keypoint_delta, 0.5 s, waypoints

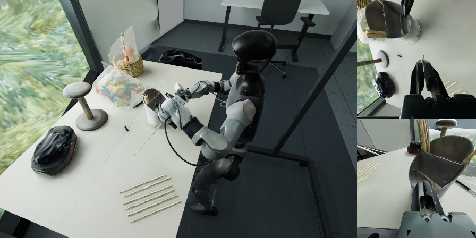R -60 639 705, -91 23 -35, -36 0 93, 0. L -56 567 537, -17 84 51, 77 44 -47, 3. Camera 757, 0 72 69, 100 0 0

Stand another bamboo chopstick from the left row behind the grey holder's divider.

R501505501501505501501505501 L495428543504414592505419573
